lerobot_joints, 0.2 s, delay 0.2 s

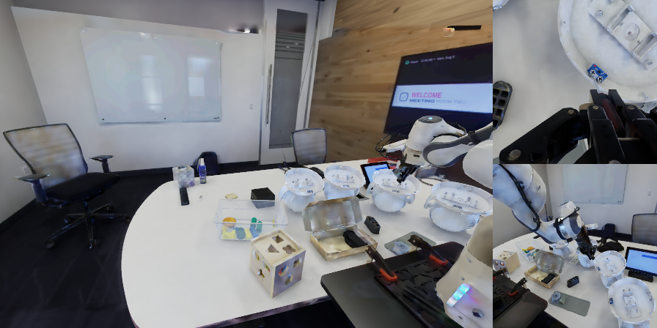R joints -103 49 64 -123 -89 143 -156, 490 -392 257, 28 -29 -92, -11 -96 26, 14. Camera -150 634 655, 89 -29 -35, -29 -96 3
{"j1.pos": -103.3, "j2.pos": 48.7, "j3.pos": 64.4, "j4.pos": -123.0, "j5.pos": -89.3, "j6.pos": 143.1, "j7.pos": -156.5, "grip.pos": 16}

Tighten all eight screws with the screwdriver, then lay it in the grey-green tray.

{"j1.pos": -101.9, "j2.pos": 48.9, "j3.pos": 63.2, "j4.pos": -122.1, "j5.pos": -90.0, "j6.pos": 143.6, "j7.pos": -155.4, "grip.pos": 0}
